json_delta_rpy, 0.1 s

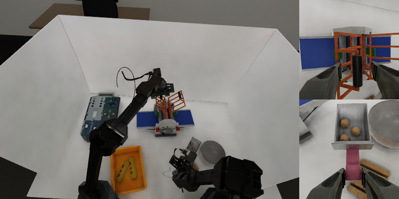R 214 -158 96, 66 -38 -64, -51 -86 -1, 22. L 485 7 315, 36 -16 -92, 11 -97 21, 43. Camera -73 63 980, 62 1 -78, 5 -100 3

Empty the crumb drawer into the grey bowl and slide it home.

{"right": {"position": {"x": 0.3, "y": -4.1, "z": 0.4}, "rotation": {"roll": 0.2, "pitch": 0.1, "yaw": -7.7}, "grip": 0.00}, "left": {"grip": 0.63}}
